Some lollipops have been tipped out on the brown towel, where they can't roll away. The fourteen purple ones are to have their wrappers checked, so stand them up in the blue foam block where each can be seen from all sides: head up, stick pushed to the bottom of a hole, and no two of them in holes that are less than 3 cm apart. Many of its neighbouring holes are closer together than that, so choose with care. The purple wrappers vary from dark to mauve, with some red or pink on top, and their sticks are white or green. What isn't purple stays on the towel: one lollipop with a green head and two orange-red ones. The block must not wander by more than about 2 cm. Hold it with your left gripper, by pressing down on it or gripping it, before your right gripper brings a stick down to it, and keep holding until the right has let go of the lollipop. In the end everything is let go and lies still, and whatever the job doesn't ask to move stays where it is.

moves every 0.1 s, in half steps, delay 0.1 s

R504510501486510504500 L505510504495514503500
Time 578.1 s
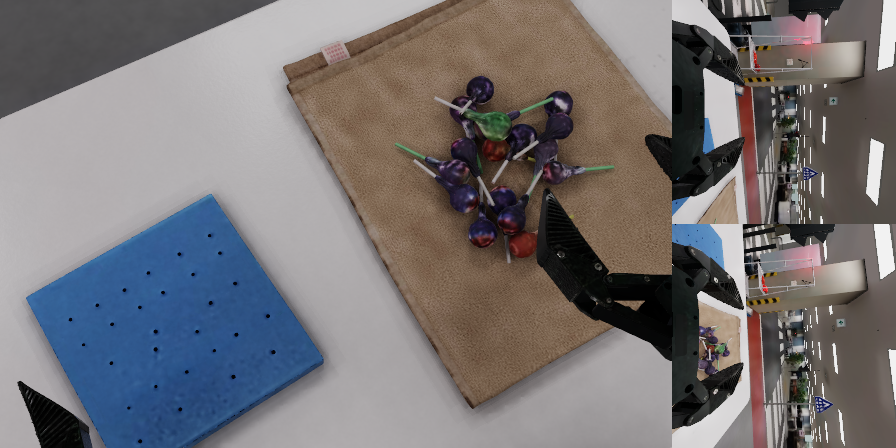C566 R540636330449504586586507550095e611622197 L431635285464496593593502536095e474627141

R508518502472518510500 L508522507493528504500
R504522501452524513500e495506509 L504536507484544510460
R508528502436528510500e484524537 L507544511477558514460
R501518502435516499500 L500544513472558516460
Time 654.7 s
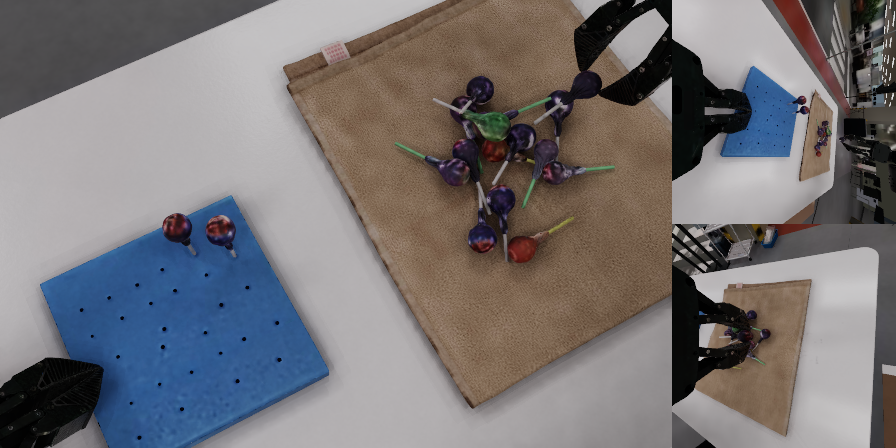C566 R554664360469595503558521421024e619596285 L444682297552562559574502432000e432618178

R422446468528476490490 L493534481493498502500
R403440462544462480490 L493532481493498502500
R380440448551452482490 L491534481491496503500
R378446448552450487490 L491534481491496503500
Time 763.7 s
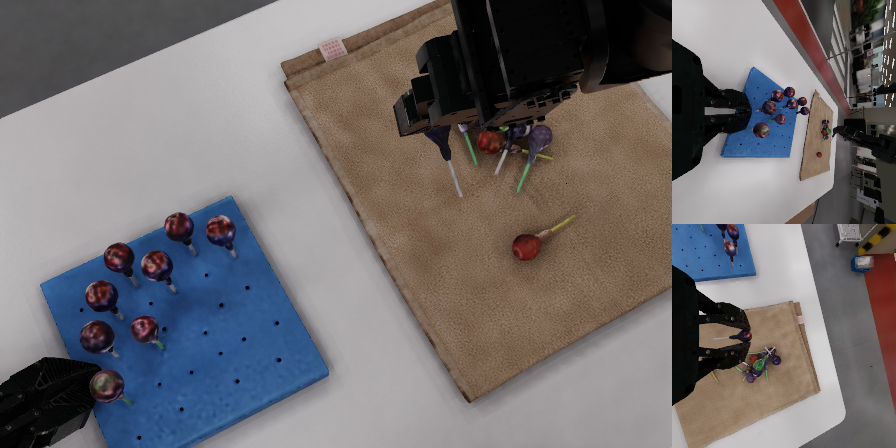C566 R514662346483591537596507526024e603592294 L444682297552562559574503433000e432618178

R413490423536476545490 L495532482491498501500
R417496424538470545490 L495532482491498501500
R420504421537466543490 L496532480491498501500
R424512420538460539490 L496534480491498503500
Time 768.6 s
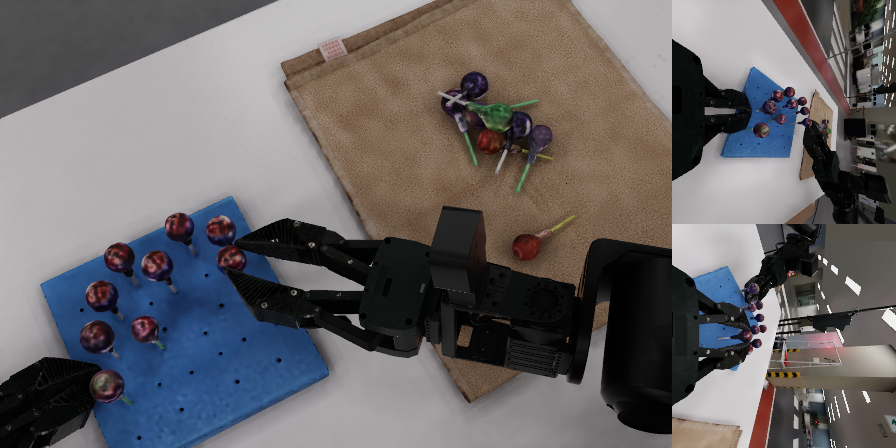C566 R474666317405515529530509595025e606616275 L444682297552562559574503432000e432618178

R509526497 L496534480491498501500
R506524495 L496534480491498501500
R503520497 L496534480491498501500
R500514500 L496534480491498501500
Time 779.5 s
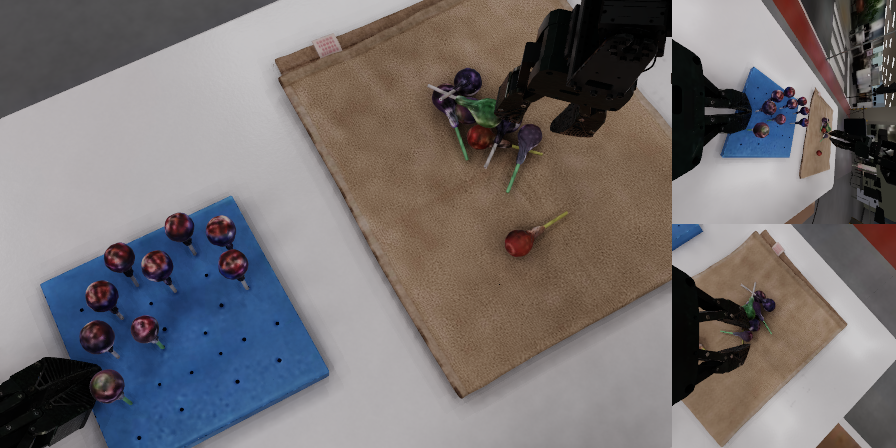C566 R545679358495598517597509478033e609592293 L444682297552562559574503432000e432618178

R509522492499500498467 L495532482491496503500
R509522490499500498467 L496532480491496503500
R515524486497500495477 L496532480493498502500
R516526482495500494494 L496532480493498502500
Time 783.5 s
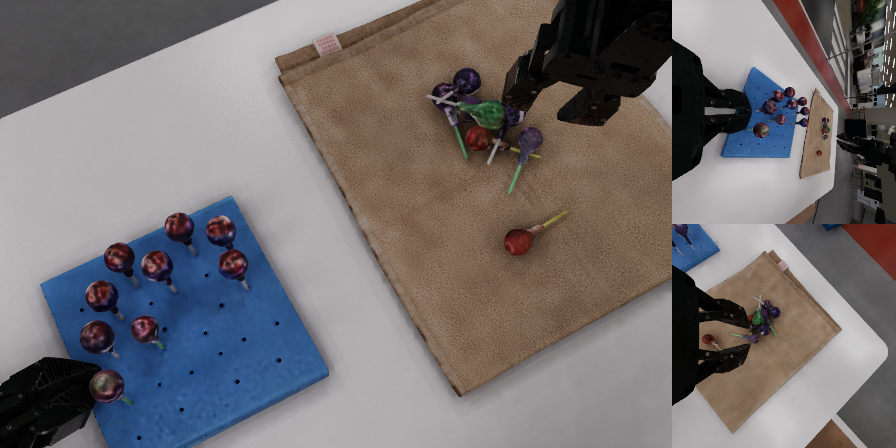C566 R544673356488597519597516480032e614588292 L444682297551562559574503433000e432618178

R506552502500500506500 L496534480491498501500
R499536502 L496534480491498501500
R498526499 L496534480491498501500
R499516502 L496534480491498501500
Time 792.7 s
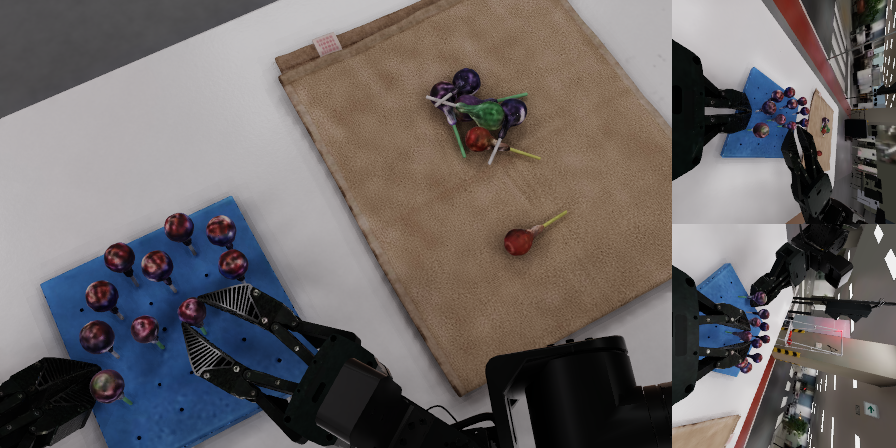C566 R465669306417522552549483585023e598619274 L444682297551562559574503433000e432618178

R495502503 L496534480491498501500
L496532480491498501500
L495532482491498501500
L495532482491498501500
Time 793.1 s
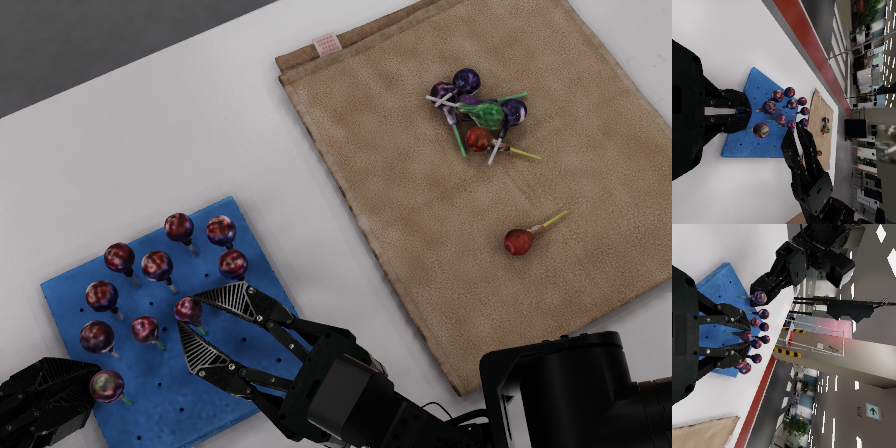C566 R465669306417523552549483586023e597619275 L444682297552562559574503433000e432618178

L496532480491498501500
L496534480491498501500
L496534480491498501500
L496534480491498501500
L496534480491498501500
R502504501500500500514 L496534480491498501500
R502504501500500500507 L496534480491498501500
R502502501500500500505 L496534480491498501500
L496534480491498501500
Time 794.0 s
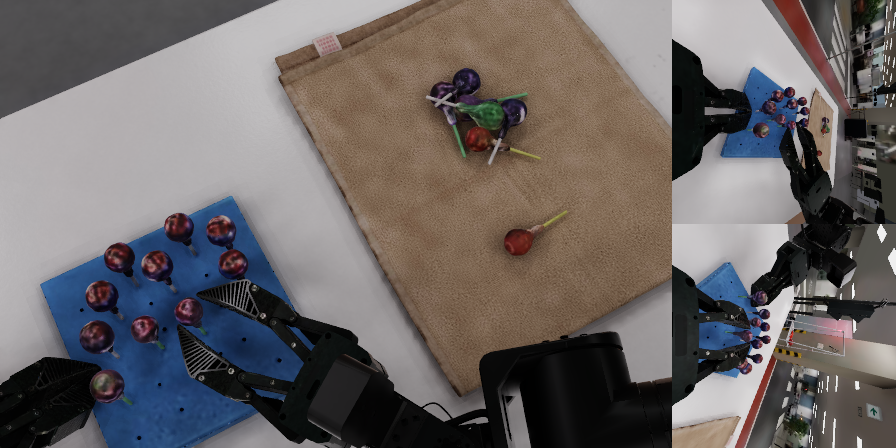C566 R465670306418523552549483586029e597619275 L444682297552562559574503433000e432618178

L496534480491498501500
L496534480491498501500
R511490493 L496534480491498501500
R523482486 L496534480491498501500
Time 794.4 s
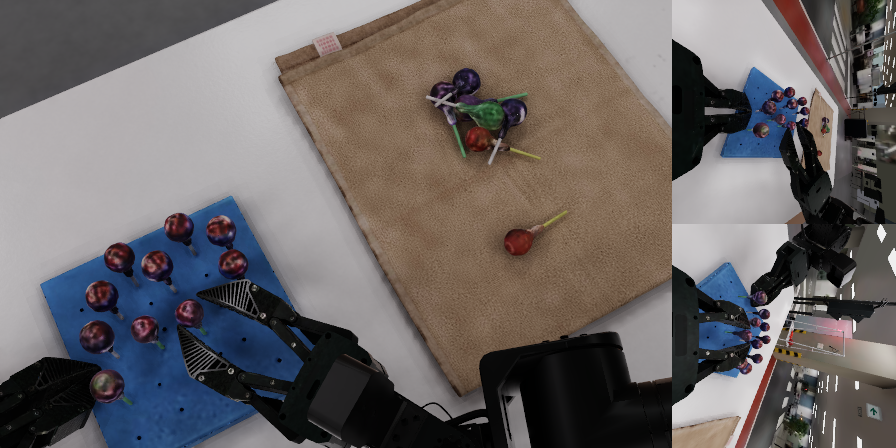C566 R465669306417523552549483586029e599618275 L444682297552562559574503433000e432618178

R545480497496510499500 L496534480491498501500
R560480510494520498500 L496532480491498501500
R579480535484544499506 L495532482491498501500
R594484556473566498506 L495532482491498501500
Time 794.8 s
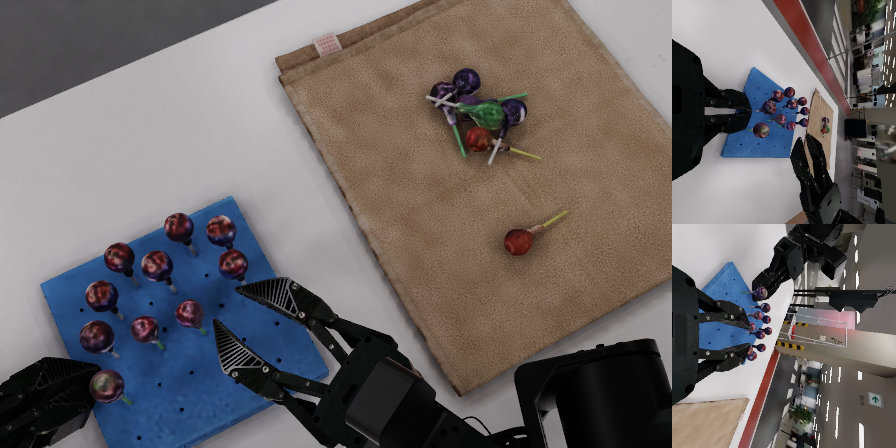C566 R478666309429528565564487576030e604617274 L444682297552562559574503433000e432618178

R594486560466570500505 L496534480491498501500
R591486566466570502500e495526467 L496534480491498501500
R589488571463568503500e489526469 L496534480491498501500
R590492574458568506500 L496534480491498501500
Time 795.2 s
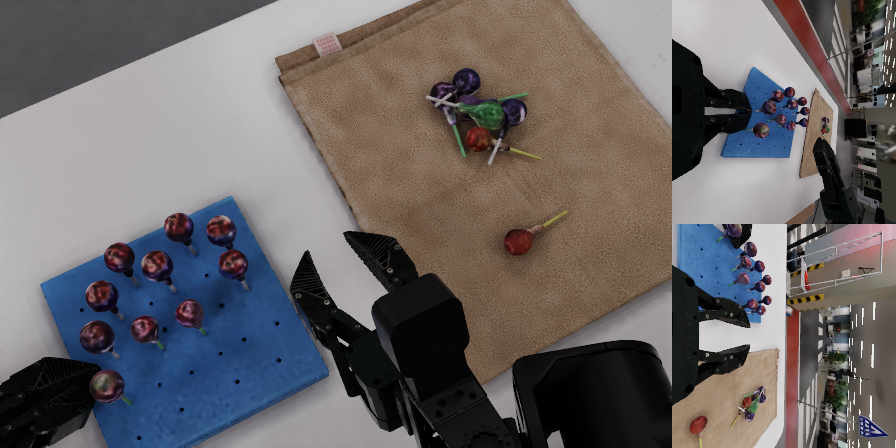C566 R499665323469549582594502535035e604620270 L444682297552562559574503433000e432618178

R594490583455564509500 L496534480491498501500
R595490586453562511500 L496534480491498501500
R600490596450558514500e486496510 L496534480491498501500
R596492596448554520500e488490519 L496534480491498501500
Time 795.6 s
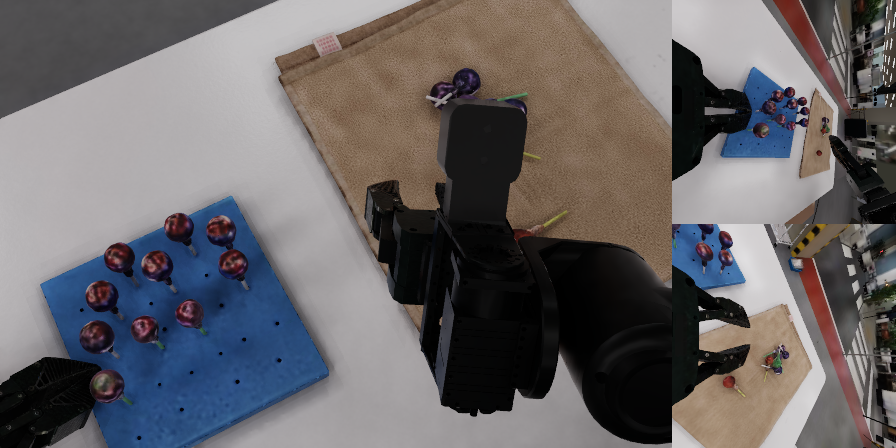C566 R518665338497577564599513489035e602620271 L444682297552562559574503433000e432618178

R605498599444550525500 L496534480491498501500
R601498600443544530500 L496534480491498501500
R593498593453536530500 L496534480491498501500
R573502575462526528500 L496534480491498501500
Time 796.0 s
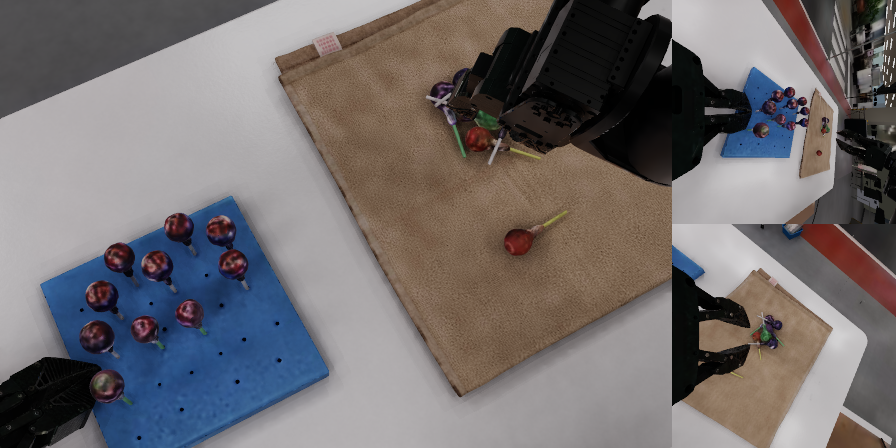C566 R536667355493596528586520453035e602614278 L444682297552562559574503433000e432618178

R547508546473514519500e519452539 L496534480491498501500
R531506535486508512500e519458533 L496534480491498501500
R516506515495502503500 L496534480491498501500
R509504505 L496534480491498501500
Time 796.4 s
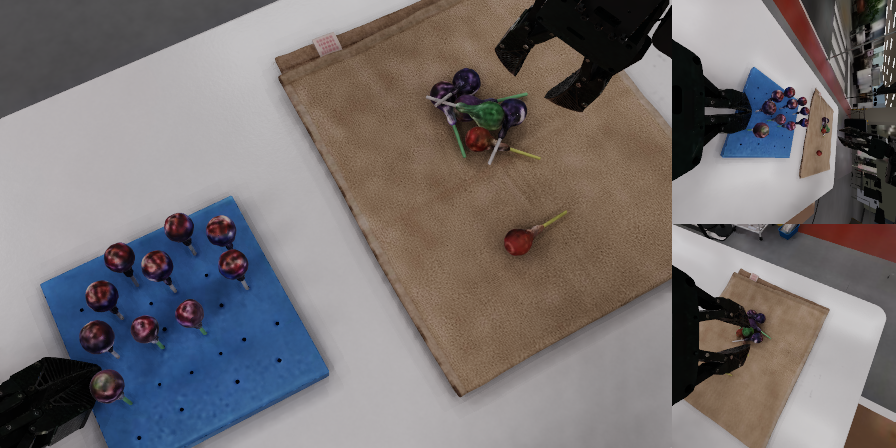C566 R543668362484598516581522445035e604608284 L444682297552562559574503433000e432618178

L496534480491498501500
L496534480491498501500
L496534480491498501500
L496534480491498501500
L496534480491498501500
L496534480491498501500
L496534480491498501500
L496532480491498501500
R500506500499500498500 L495532482491498501500
R499512502497500497500 L495532482491498501500
R496514499495500496500 L496534480493498502500
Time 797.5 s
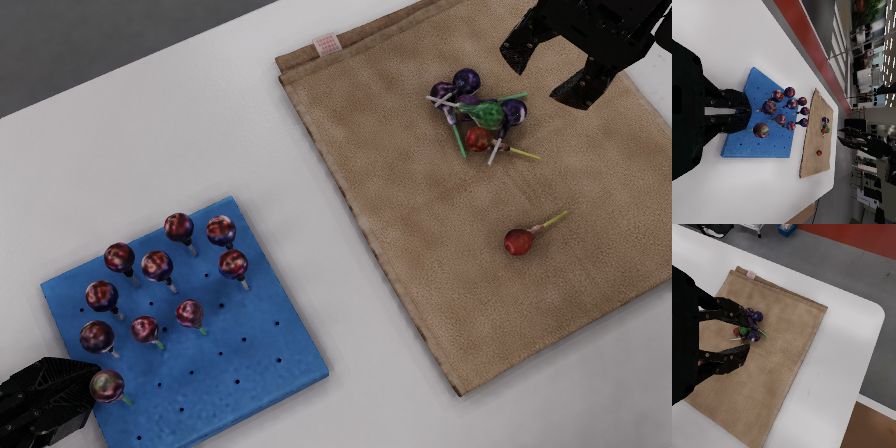C566 R543670362486598515581520445035e604606285 L444682297552562559574503433000e432618178

R498514499497500495500e498484514 L496534480493498502500
R496514499497500495500e499480516 L496534480491498501500
R501514502496500493500 L496534480491498501500
R499514502497500495500 L496534480491498501500
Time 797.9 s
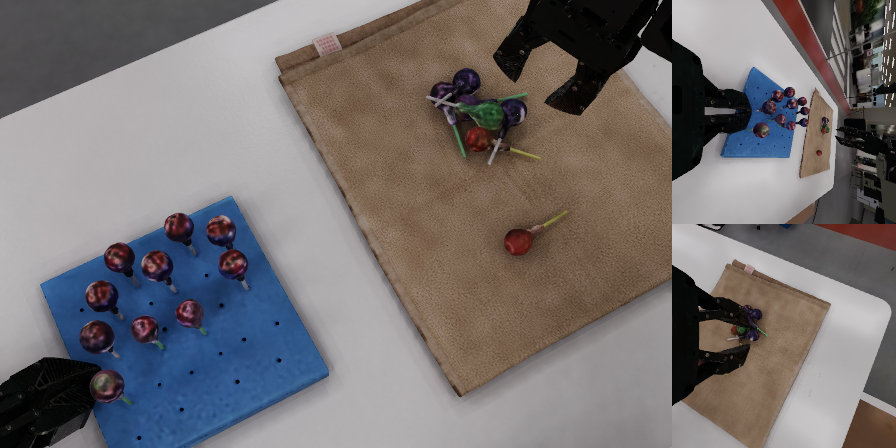C566 R543672362489599512582516444035e602604287 L444682297552562559574503432000e432618178

R498514501497500495500 L496534480491498501500
R496516499495500494500 L496534480491498501500
R496514499e494484513 L496534480491498501500
R498514499e500482513 L496534480491498501500
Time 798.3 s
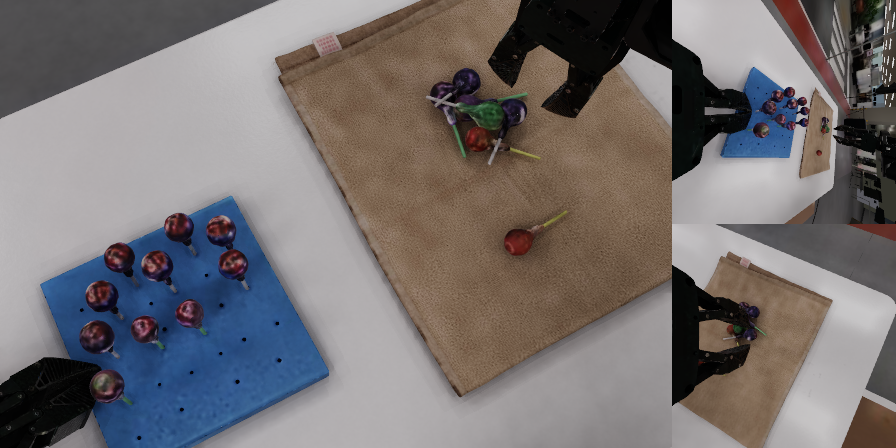C566 R542675362492599510582513444035e600603289 L444682297552562559574503432000e432618178

R505514504499500496500 L495532482491498501500
R499516502 L495532482491498501500
R496514501499500498500 L496534480491498501500
R496514499 L496534480491498501500
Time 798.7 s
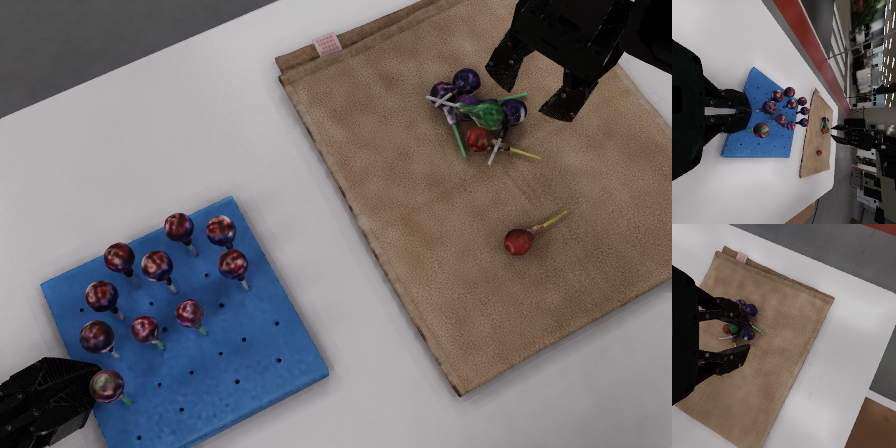C566 R543678363494599510582510444035e599601290 L444682297552562559574503432000e432618178

R496514499e495488509 L496534480491498501500
R498516499e497486510 L496534480491498501500
R503514503 L496534480491498501500
R500510500 L496534480491498501500
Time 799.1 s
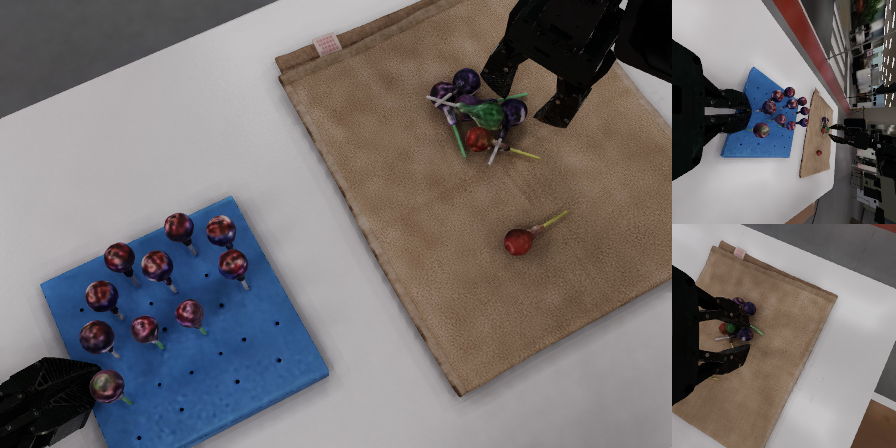C566 R543681363495599509582510444035e598600291 L444682297552562559574503432000e432618178

R496508499 L496534480491498501500
R496504499 L496534480491498501500
R496502499 L496534480491498501500
L496534480491498501500
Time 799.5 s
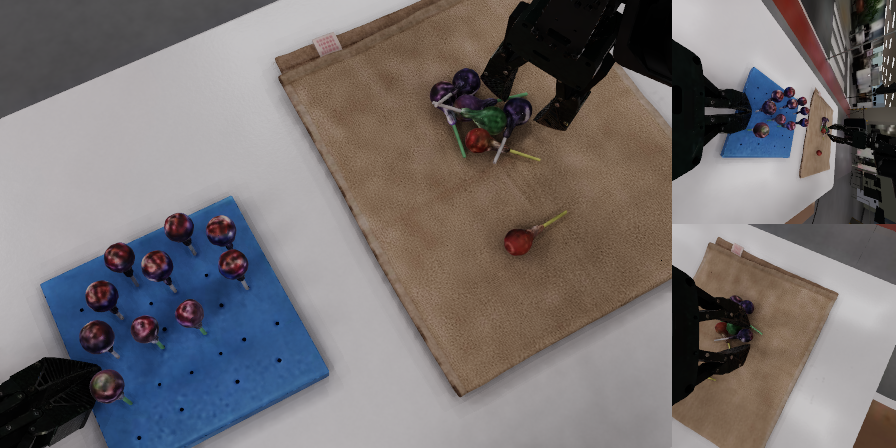C566 R543682364495599509582510444035e598600291 L444682297552562559574503432000e432618178

L496534480491498501500
L496534480491498501500
L496534480491498501500
L496534480491498501500
L496534480491498501500
L496534480491498501500
R500502500 L496534480491498501500
R502504501 L496534480491498501500
R502506501 L496534480491498501500
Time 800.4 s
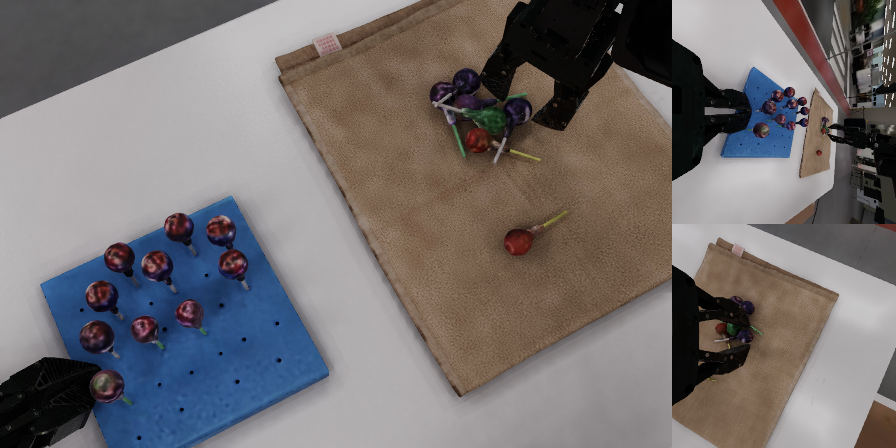C566 R542682364494599509582510444035e597600291 L444682297552562559574503432000e432618178

R502506501 L496534480491498501500
R500500500 L495532482491498501500
L495532482491498501500
L496534480491498501500
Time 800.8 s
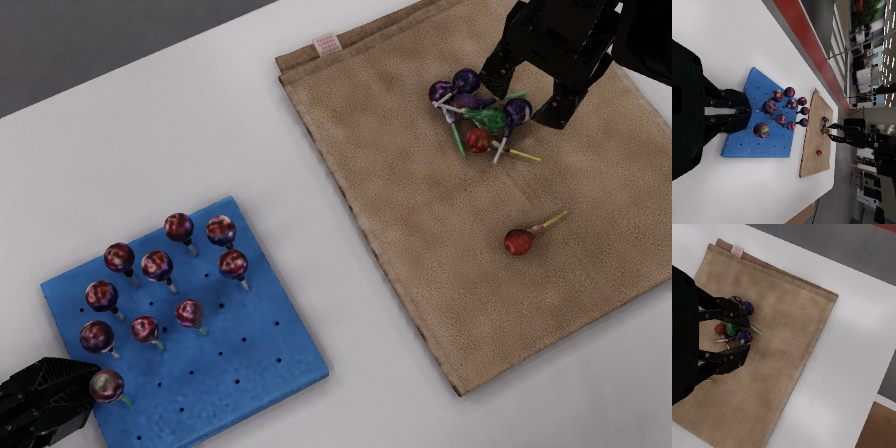C566 R542682364494599510582510444035e597600292 L444682297552562559574503432000e432618178

L496534480491498501500
R503502497 L496534480491498501500
R506502495 L496534480491498503500
R506504495 L496534480491498501500
R507506498 L496534480491498501500
R505508497 L496534480491498501500
R502506499 L496534480491498501500
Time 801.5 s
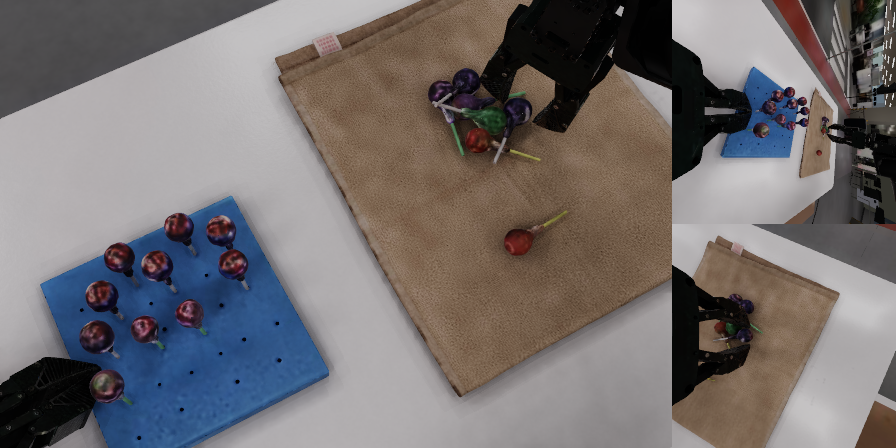C566 R542683363494599509582510444035e598600291 L444682297552562559574503432000e432618178

R502504499e507492504 L496534480491498501500
R504504499e507492504 L496534480491498501500
R500500500 L496534480491498501500
L495532482491498501500
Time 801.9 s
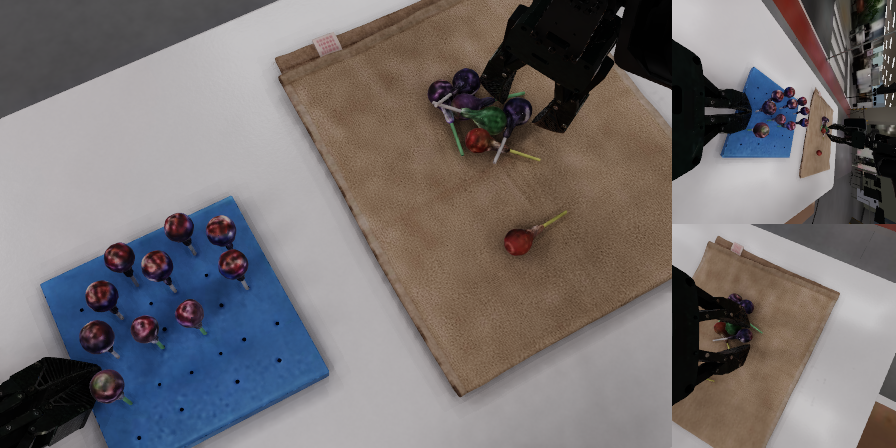C566 R542683363494599509582510444035e598600292 L444682297552562559574503432000e432618178

L495532482491498501500
L496534480491498501500
L496534480491498501500
R502500501500500500465 L496534480491498501500
R502500501500500500465 L496534480491498501500
